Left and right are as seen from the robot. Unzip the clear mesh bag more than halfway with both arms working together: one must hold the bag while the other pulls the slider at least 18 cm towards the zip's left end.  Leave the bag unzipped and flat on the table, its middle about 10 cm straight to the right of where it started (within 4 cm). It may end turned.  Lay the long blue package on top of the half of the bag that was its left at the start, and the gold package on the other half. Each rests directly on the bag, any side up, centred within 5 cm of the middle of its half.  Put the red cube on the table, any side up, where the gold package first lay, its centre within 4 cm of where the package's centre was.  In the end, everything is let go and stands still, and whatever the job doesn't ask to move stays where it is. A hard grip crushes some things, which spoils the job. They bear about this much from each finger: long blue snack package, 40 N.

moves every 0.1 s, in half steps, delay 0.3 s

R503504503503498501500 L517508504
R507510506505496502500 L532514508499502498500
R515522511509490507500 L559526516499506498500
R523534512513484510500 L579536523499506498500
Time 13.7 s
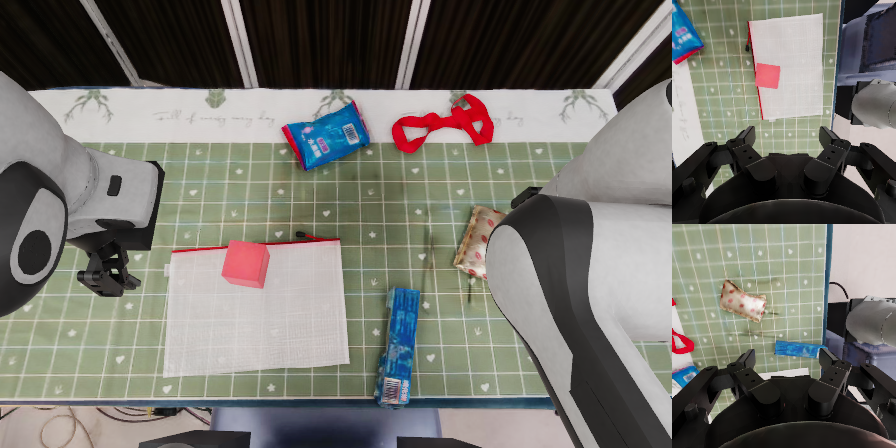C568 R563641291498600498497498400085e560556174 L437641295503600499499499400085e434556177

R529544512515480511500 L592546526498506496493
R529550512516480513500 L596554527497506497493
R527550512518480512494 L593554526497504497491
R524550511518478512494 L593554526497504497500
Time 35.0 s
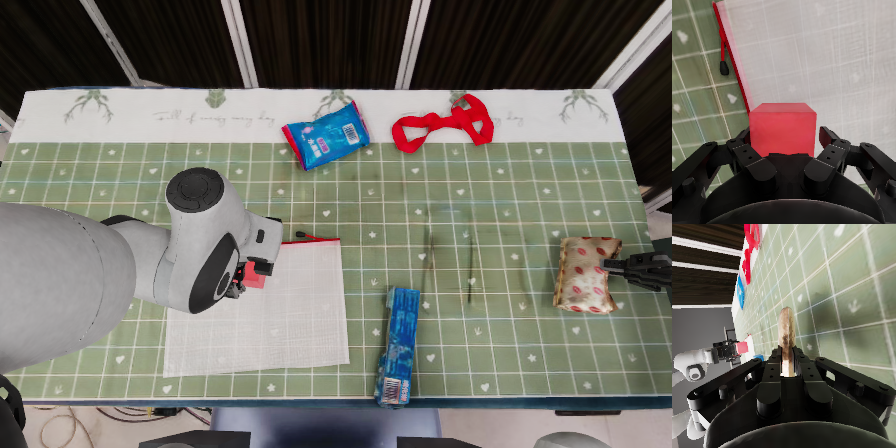C568 R630695308418550526547587483012e635597202 L460703308501600499485499401084e442552239

L501506508498498501460
L501504506498498501460
L501484506498500501460
L500462504
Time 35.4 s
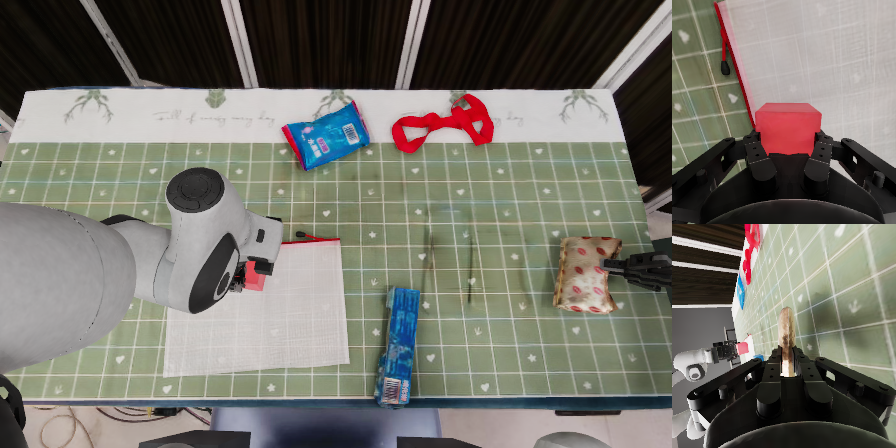C568 R630695308417550527547587484012e635597202 L460704308501600500486500401058e442552240

L510436502
L519410498500504500490
L544406496500510500490
L567408493500516500490
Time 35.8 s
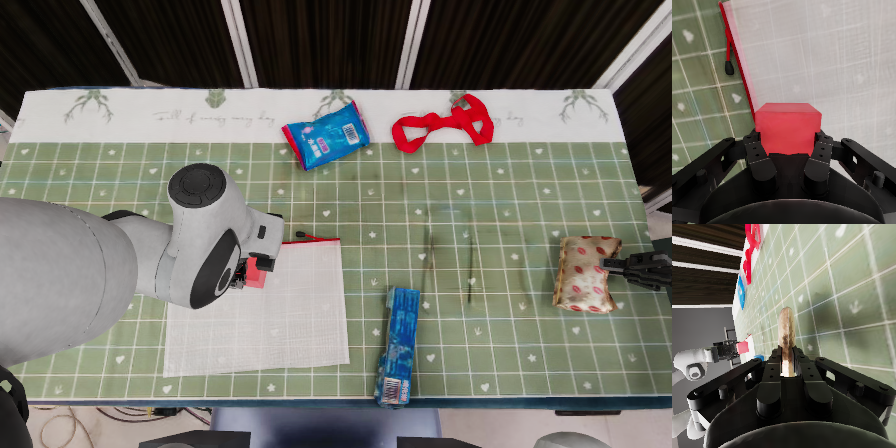C568 R630695308417550527547587484012e635597202 L461702310501600499486499401058e442552238

L589432490499520498490
L600456490499522498490
L603474491497522497490
L603486493497522497490
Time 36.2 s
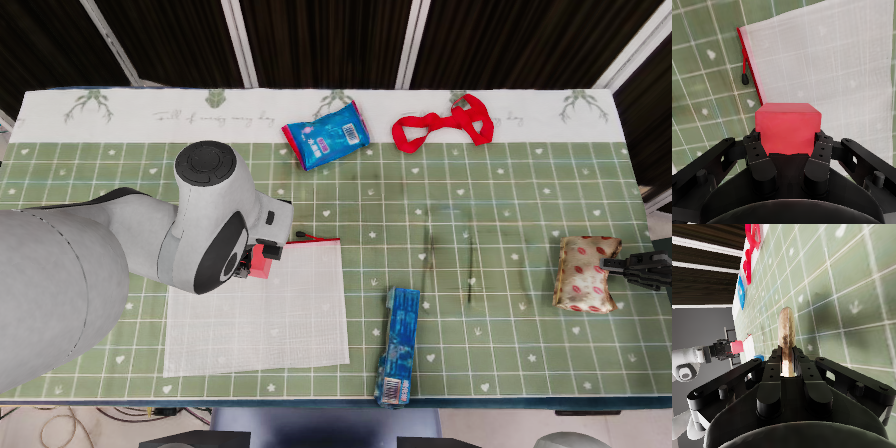C568 R630695308417550527547587484012e635598202 L467692313500600500480500402058e442550233

L601492498495520498490
L603498502495520498490
L604500504496522500490
L602500505496522500490
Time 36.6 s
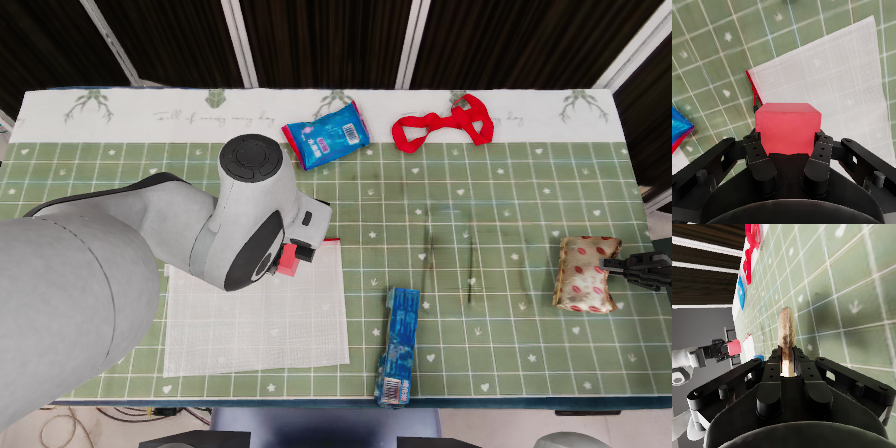C568 R630695308417550527547587484012e635598202 L482689313500600501468501405058e444551233

L603498506496522502490
L601496507494522502490
L599494508496522502490
L601494507496522502490
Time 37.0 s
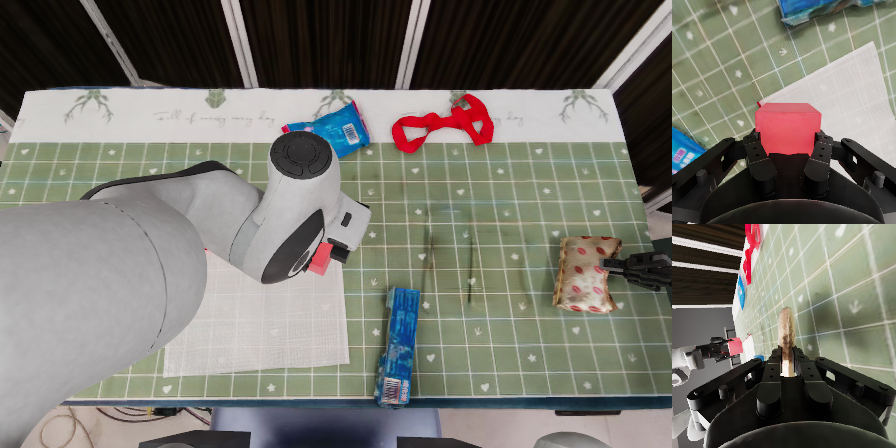C568 R630695308417550527547587484012e635598202 L497689314502600501458501409057e448553238

L601494507496524502490
L600494505496524502490
L601494507496524502490
L601492507496524502490
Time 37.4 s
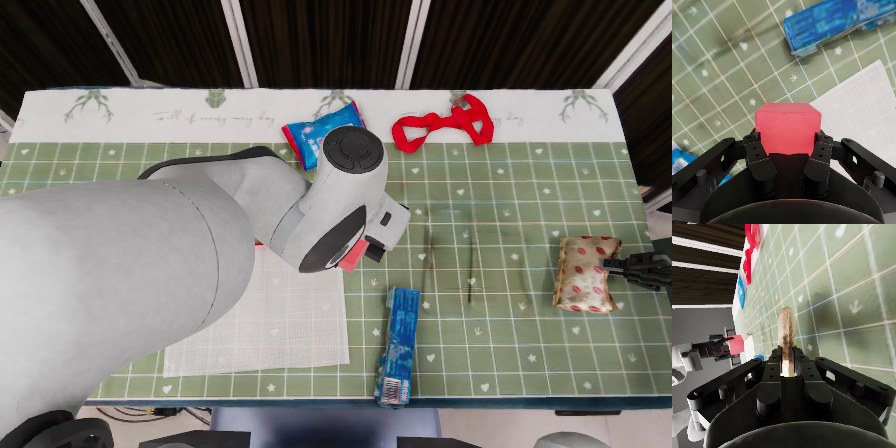C568 R630695308417550527547587484012e635598202 L512690316501600500448501414057e453556243

L601492507496524502490
L602492509496524502490
L602492509496524502490
L603490508496526502490
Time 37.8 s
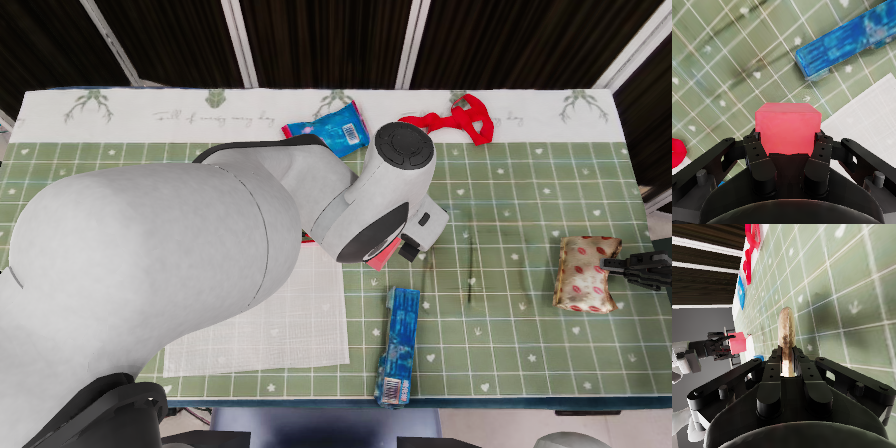C568 R630695308417550527547587484012e635598202 L526690318501600500439501421057e458560249

L603490508496526502490
L604488510496528502490
L604488510496528502490
L604486510496528502490
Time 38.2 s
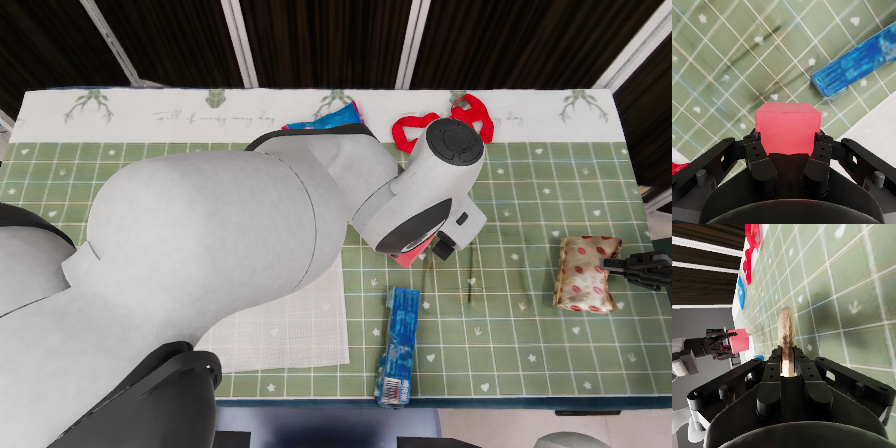C568 R630695308417550527547587484012e635598202 L540690319501600500432501427057e464565254

L604486510496530502490
L604486510496530502490
L607484511496530500490
L607484511496530500490
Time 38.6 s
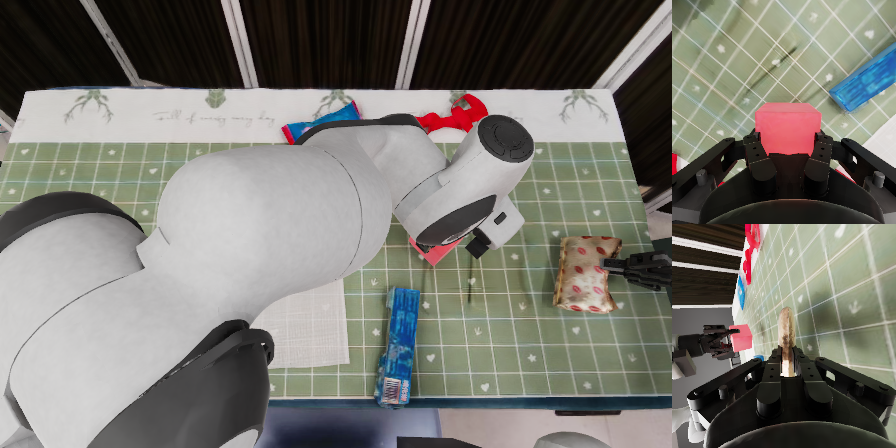C568 R630695308417550527547587484012e635598202 L555691321500600500424500435057e471572259

L607488511497530499490
L607494511497528499490
L590514507496524500490
L572528506496520500490
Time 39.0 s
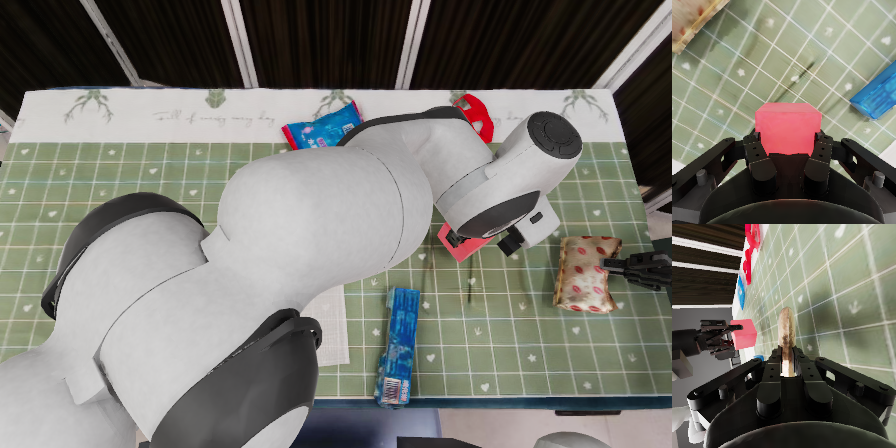C568 R630695308417550527547587484012e635598202 L569691323500600500417500444057e478581262

L552530504496518500490
L532528504496514500490
L519518503497510499490
L512506502497508499490
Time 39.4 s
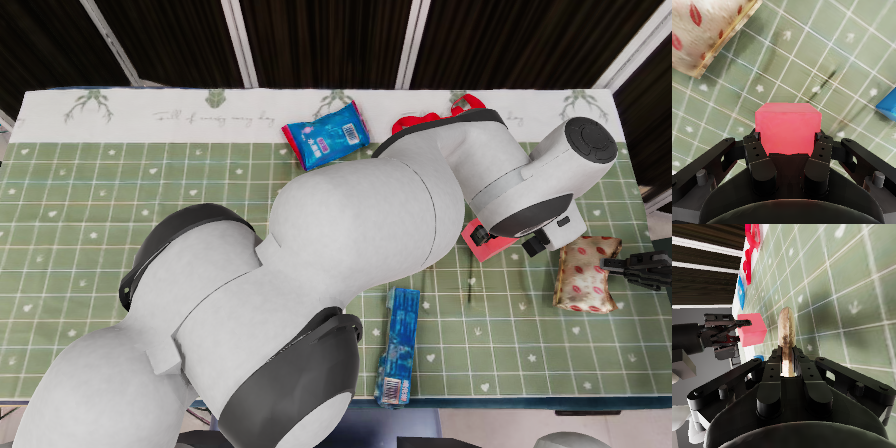C568 R630695308417550527547587484012e635598202 L580698324499600500413499451057e485590265

L510496502499508498490
L510492502499508498490
L509490501499508498490
L511494500499508498490
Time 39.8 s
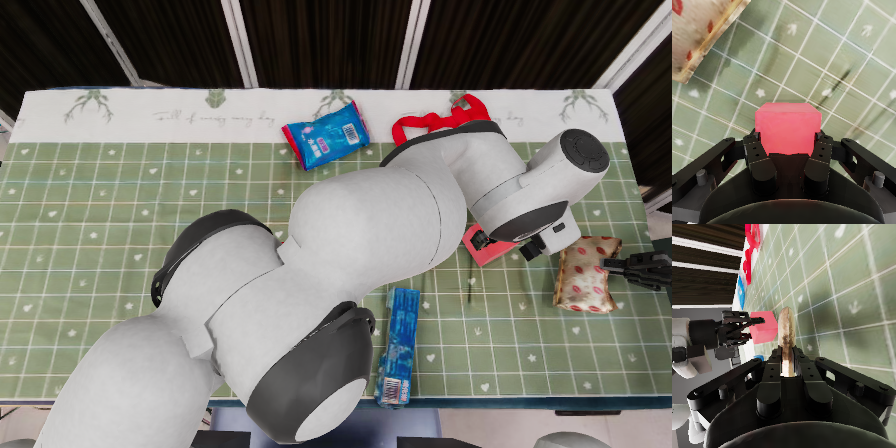C568 R630695308417550527547587484012e635598202 L581704324499600499412498452057e487596267

L511498500499508498490
L511502500499508498490
L509502501499508498490
L509500501499508498490
L509502501499508498490
L509502501499508498490
L509502501499508498528
L511500500499508498528
L511502500499508498528
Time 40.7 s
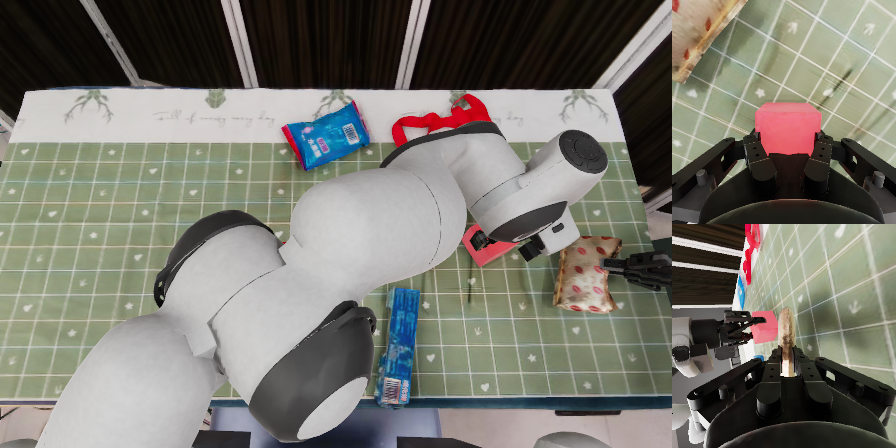C568 R630695308417550527547587484012e635598202 L581705324499600499412498452057e488597267

L511500500499508498521
L512490502501506497509
L509480501
L504478500
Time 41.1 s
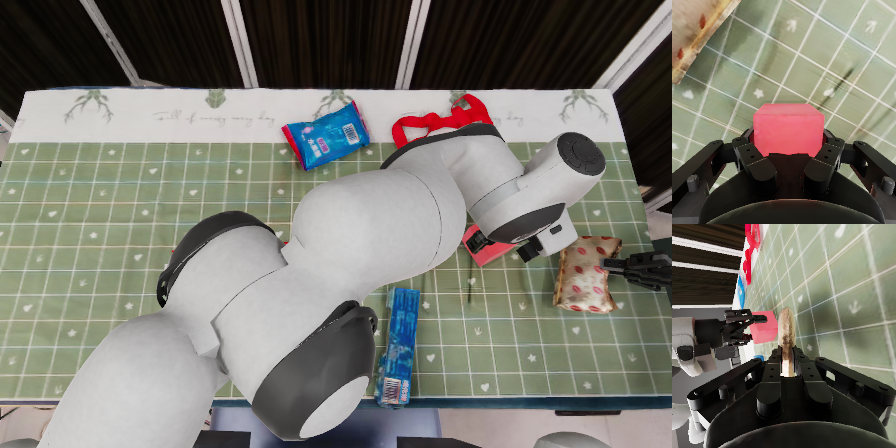C568 R630695308417550527547587484012e635598202 L581707324498600498412498453085e488598267

L499482498
L494488496
L491492495
L491494493
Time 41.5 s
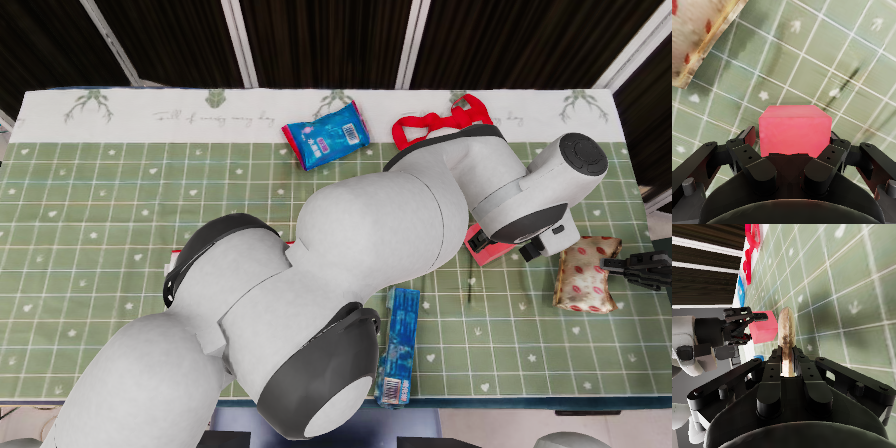C568 R630695308417550527547587484012e635598202 L583706325500600499411500455085e489599267

L491498493
L488500492
L488500492
L491500493
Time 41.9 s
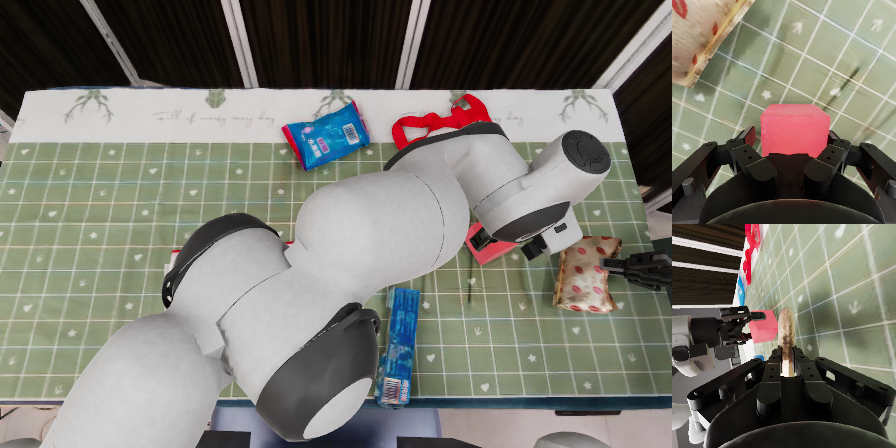C568 R630695308417550527547587484012e635598202 L584705325500600500411500455085e488598267

L494498496
L497498497
hold
hold
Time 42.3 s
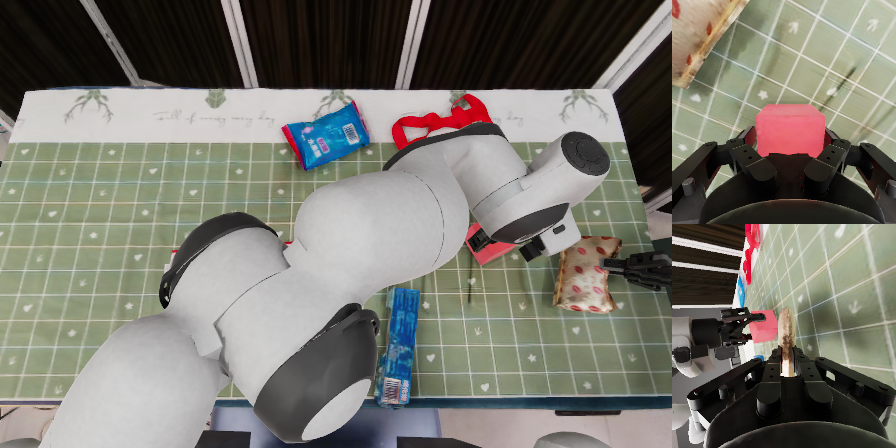C568 R630695308417550527547587484012e635598202 L582705325499600500411499455085e488597266

hold
hold
L504482500
L504464498
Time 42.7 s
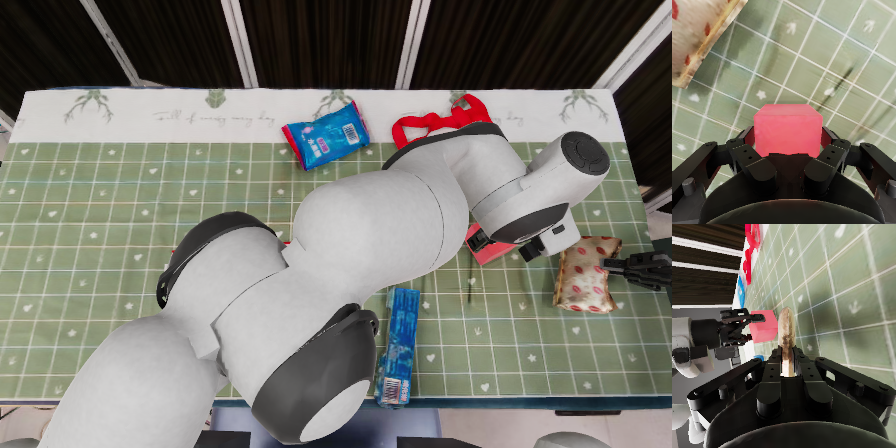C568 R630695308417550527547587484012e635598202 L582705324499600499411499455085e488597266

L502438499
L502418499
L492414486499506498500
L479418472497510499500
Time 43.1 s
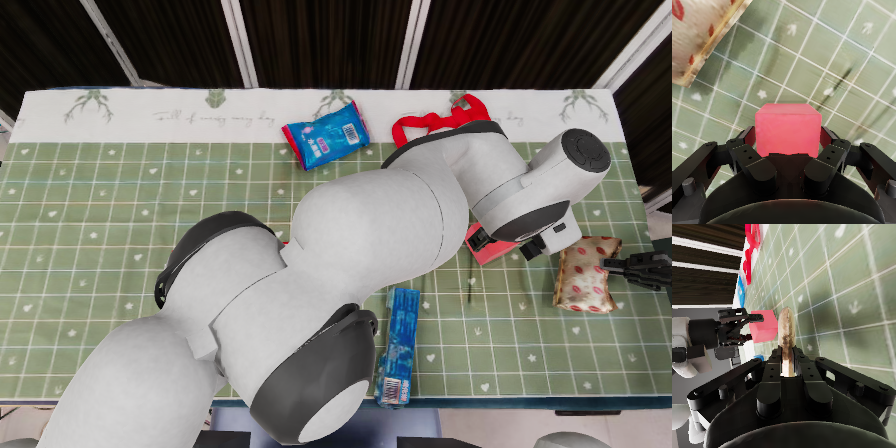C568 R630695308417550527547587484012e635598202 L582702325499600499411499454085e487595266

L462448451497518499500
L445476437498522501500
L435500428498524501500
L434510426499524498500
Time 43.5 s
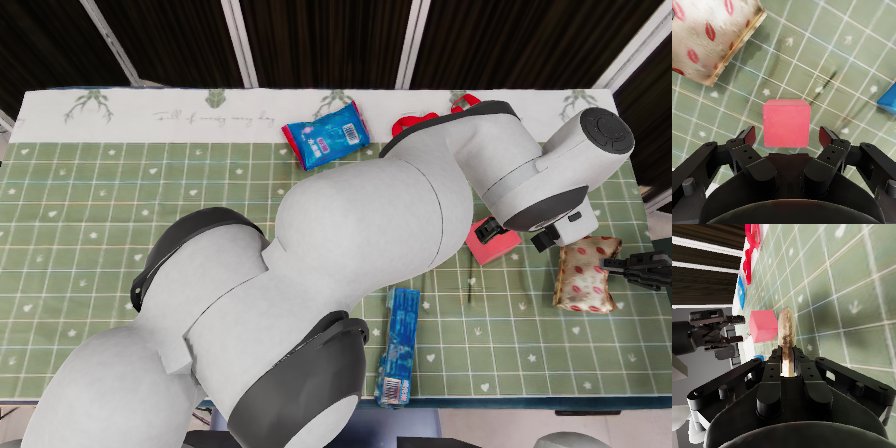C568 R630695308417550527547587484012e635598202 L581689323500600499410499457085e484587263

L434514426500526496494
L436510427500526496494
L436506427502526495493
L439504428502526495500
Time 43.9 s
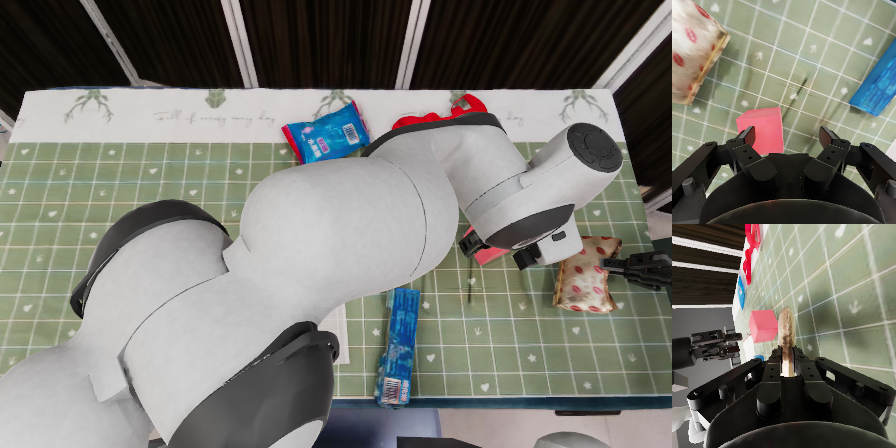C568 R630695308417550527547587484012e635598202 L571690313498600498406497467085e478578260

L442502429502526495500
L442500429502526495500
L444500430502526495500
L445500432502526495500
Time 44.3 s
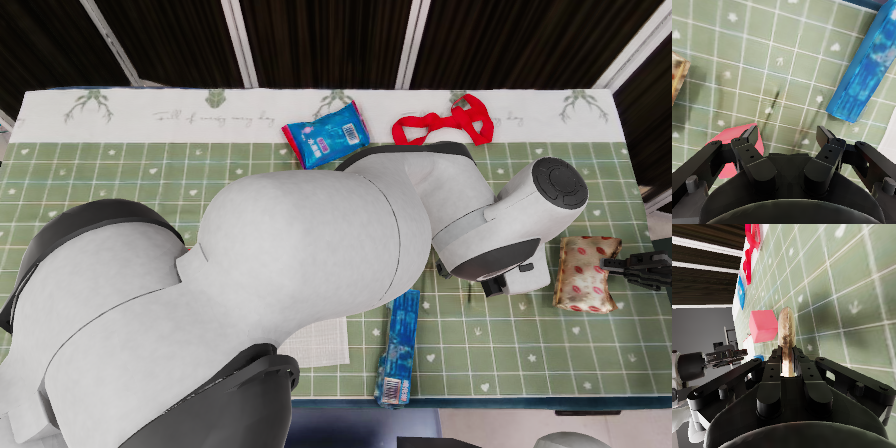C568 R630695308417550527547587484012e635598202 L561692303497600498402497478078e472570255

L447500431502526495495
L448500433502526495495
L450500432502526495493
L454498437502526495500
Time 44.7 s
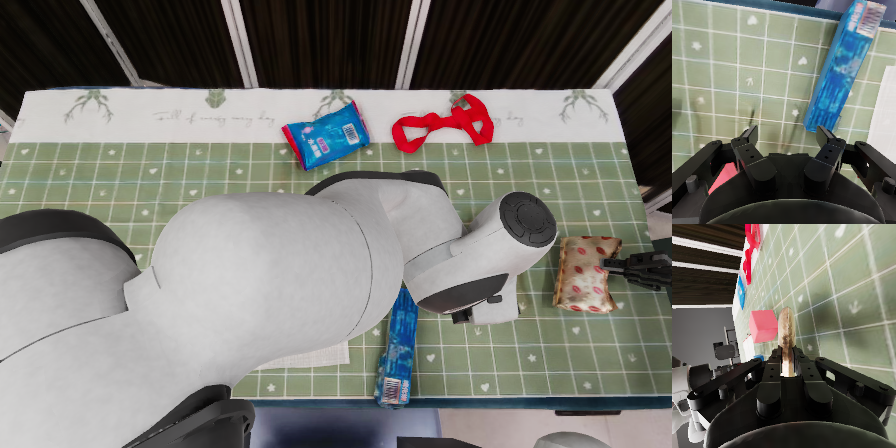C568 R630695308417550527547587484012e635598202 L551694293497600498401497489077e467564250

L472494453502520495500
L479492461503518492500
L487490469503516492500
L490492472503516492500
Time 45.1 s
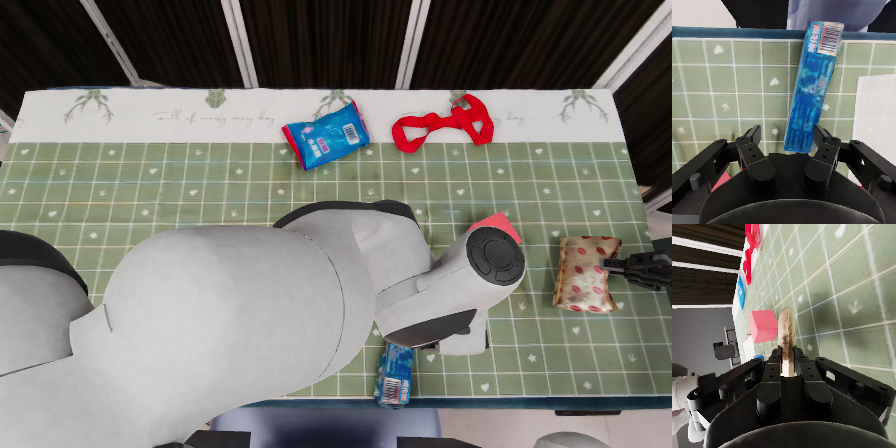C568 R630695308417550527547587484012e635598202 L541696283496600497400496500070e462559245

L494492475501514493500
L503490481501512493500
L506490484501510493500
L510490487504510494500
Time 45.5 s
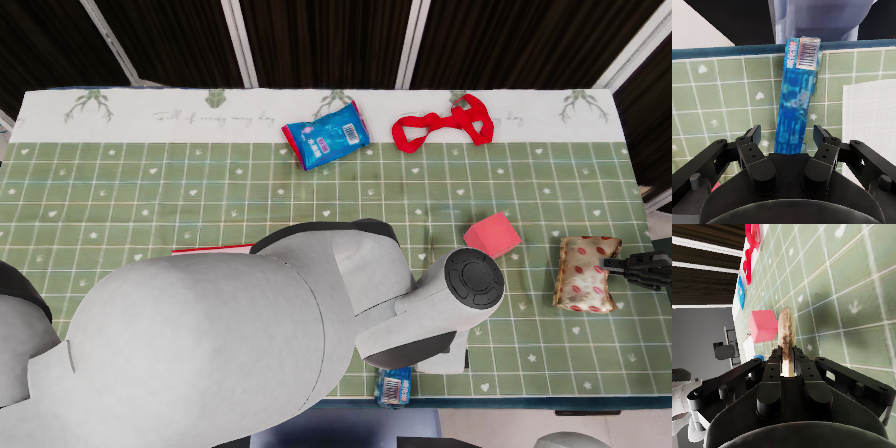C568 R630695308417550527547587484012e635598202 L536697278496600498400496506070e460557241

L512490486504510494500
L512490486503510492500
L512490488503510492500
L513488490501510493500
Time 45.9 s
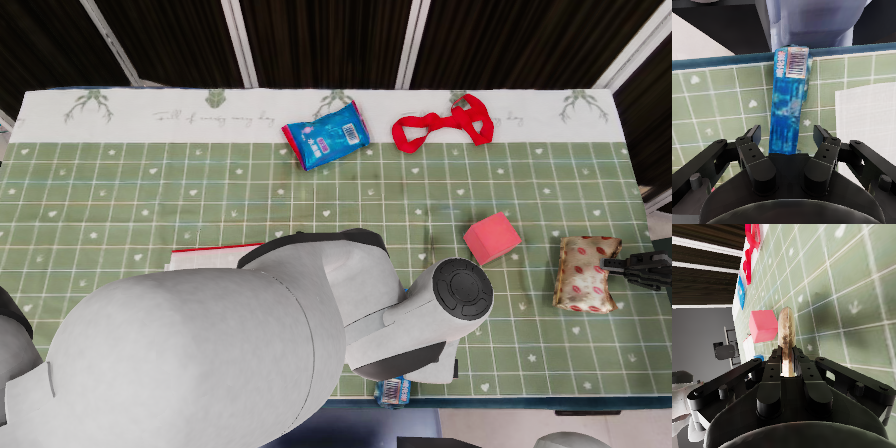C568 R630695308417550527547587484012e635598202 L534697276496600498400496508070e459555239

L517488495501508493500
L522488500501508493500
L525488502503506492500
L527488502503506492500
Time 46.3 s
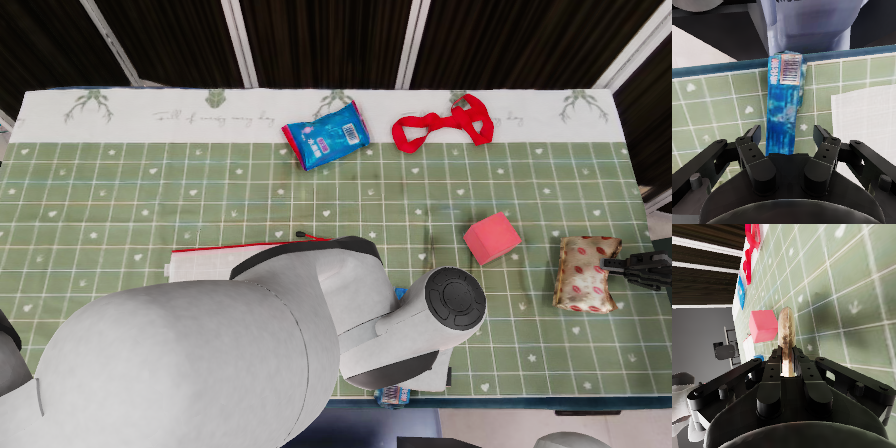C568 R630695308417550527547587484012e635598202 L532698274496600498401496510070e458555237

L527488502504506494500
L522490501502504495500
L516492502
L510494504
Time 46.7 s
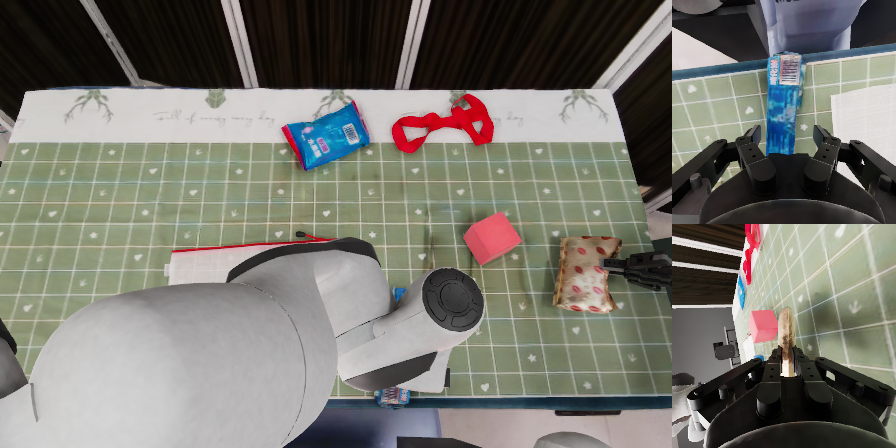C568 R630695308417550527547587484012e635598202 L533697274498600498401498512070e458554237

L506498504
L504500505
L505500502
L505500502
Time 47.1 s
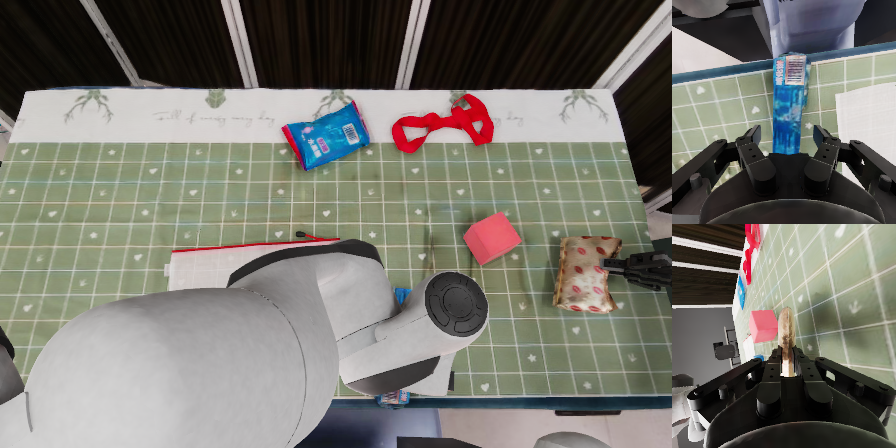C568 R630695308417550527547587484012e635598202 L534696274499600499401499513070e458554236

hold
hold
L501504497
L499504498
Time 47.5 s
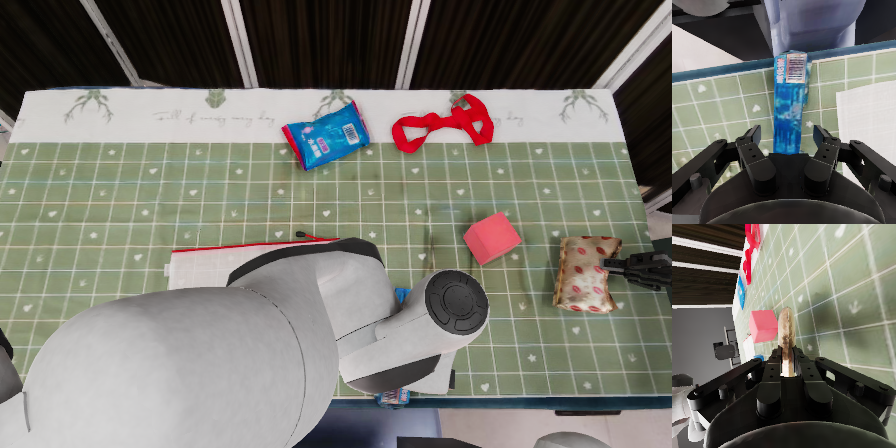C568 R630695308417550527547587484012e635598202 L535695274500600500401500513070e458554236

L499504498
L499504498
L499504498
L498524496498504501500
L497542497498506501500
L497558499498506501500
L499568503
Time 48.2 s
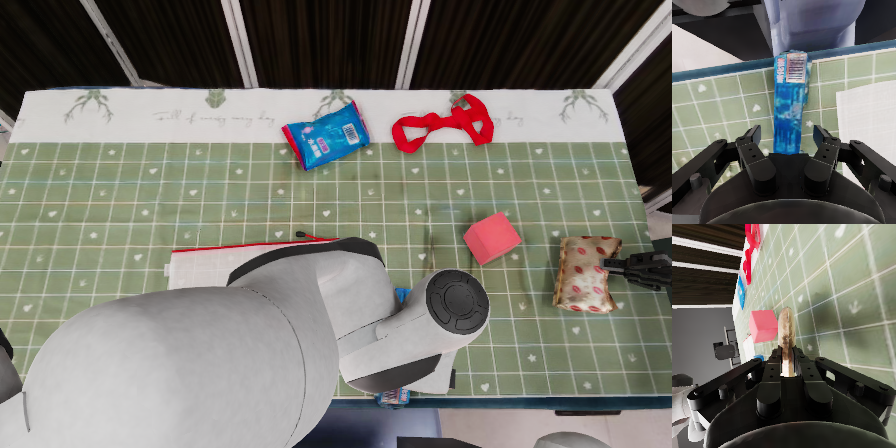C568 R630695308417550527547587484012e635598202 L535696274499600499401499513070e458555237

L504566505
L509558505
L510544504
L511530506
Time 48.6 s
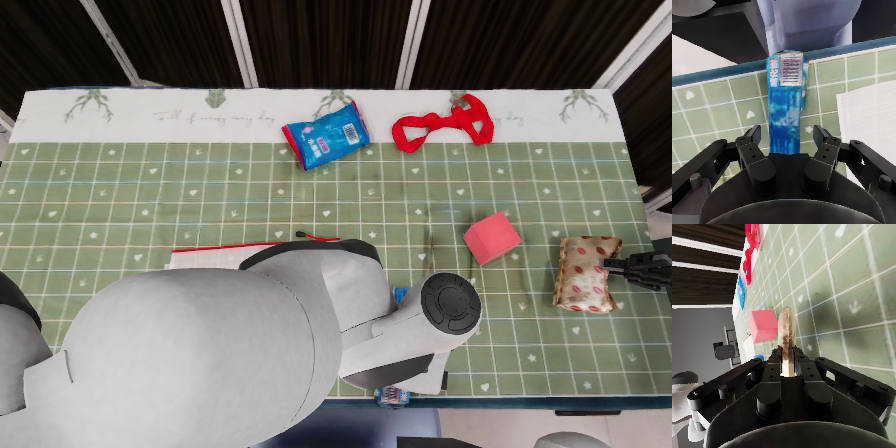C568 R630695308417550527547587484012e635598202 L533703273498600497401498516070e460557242

L511518506506498498500
L509510507506498498500
L509506507507498497460
L507504506506498498460
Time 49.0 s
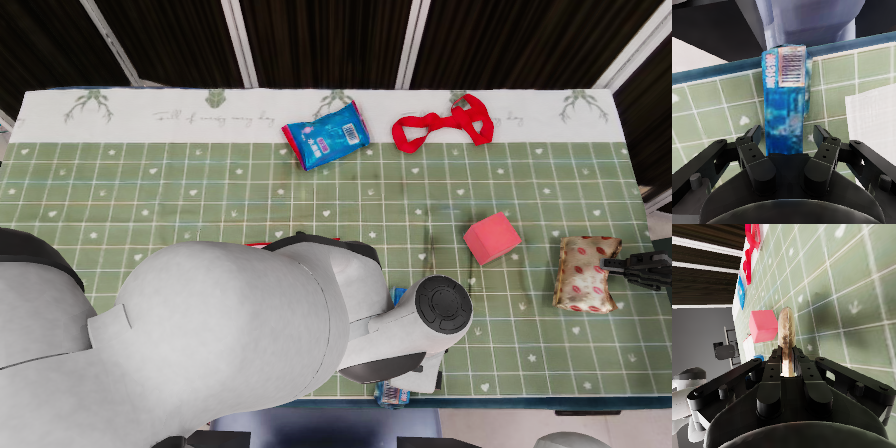C568 R630695308417550527547587484012e635598202 L533709273498600496401499517070e463560246

L507504506506498498460
L507504506506498498460
L504504505504498498460
L503502503504498498461
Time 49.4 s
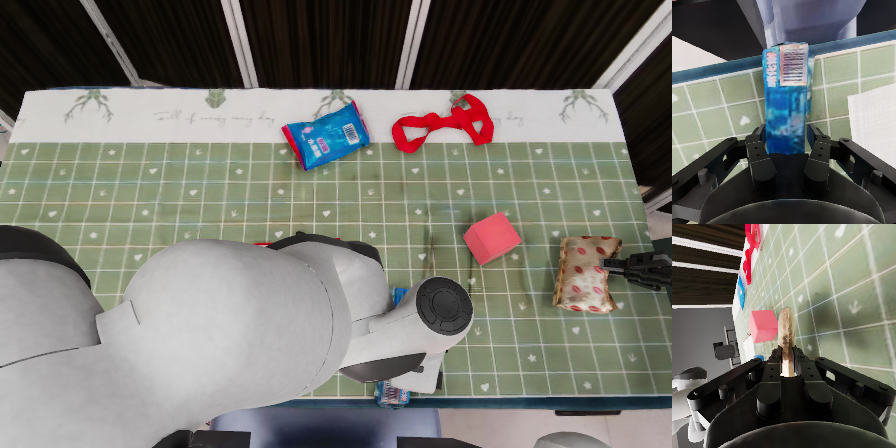C568 R630695308417550527547587484012e635598202 L534709273498600497401499517040e463560247

R498480501 L501490502502498499461
R498462501 L501480502500498500462
R485438500 L496460502
R472420496499498498490 L492440501
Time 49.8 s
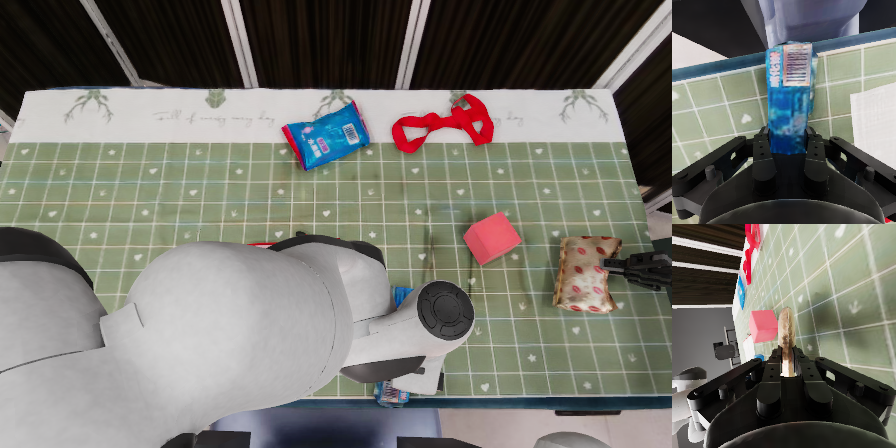C568 R630695308417550527547587484012e635597202 L534709274499600499401499516038e464560246

R445430489497496497490 L477426501500496500490
R422446479494496496490e466440471 L458416503501494502490
R400472473491494493490e465442474 L434426502502492504490
R388490472491494493490 L413442500502490504490
